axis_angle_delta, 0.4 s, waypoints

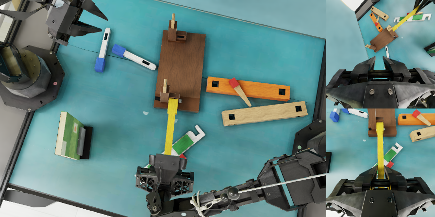R -141 -14 59, 66 10 -75, 16 -99 1, 19. L 119 222 282, 13 -68 -72, -84 31 -45, 24. Camera -206 -21 979, 23 6 -97, 26 -97 0

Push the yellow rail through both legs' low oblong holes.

right position: -0.6 0.0 0.0; rotation: -0.53 -0.74 -0.42 0.4; gripper: 0.0
left position: 0.0 0.0 0.0; rotation: -0.52 0.49 0.70 0.1; gripper: 2.5
